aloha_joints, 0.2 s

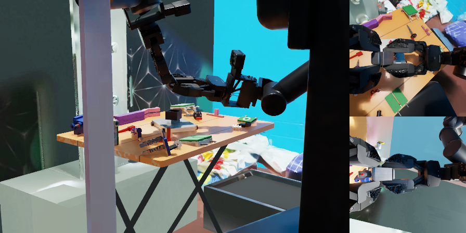R joints -9 -19 44 -61 -6 -56 26, 347 70 151, 33 93 16, 88 -37 30, 30. L joints -30 56 -53 -133 -17 34 -65, 351 96 170, 13 -43 -89, -88 37 -30, 30. Camera -696 858 311, 78 -60 -20, -61 -79 0
[-0.524, 0.985, -0.917, -2.326, -0.300, 0.601, -1.138, 0.36, -0.162, -0.325, 0.768, -1.057, -0.101, -0.969, 0.446, 0.36]

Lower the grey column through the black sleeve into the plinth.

[-0.525, 0.984, -0.918, -2.326, -0.302, 0.603, -1.140, 0.00, -0.162, -0.325, 0.768, -1.057, -0.102, -0.969, 0.446, 0.52]
